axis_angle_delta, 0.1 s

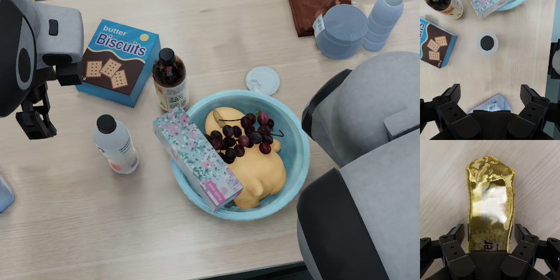R 263 -293 25, -1 0 -100, -67 -74 0, 72. L 335 255 305, 1 2 -100, -100 -2 -1, 85. Camera 1 45 944, 37 -3 -93, -9 -100 0

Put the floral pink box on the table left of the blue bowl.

right position: 0.0 -0.1 2.6; rotation: 0.71 0.61 -0.36 0.2; gripper: 7.3
left position: -0.3 -2.2 -0.6; rotation: 0.00 0.01 -1.00 5.0
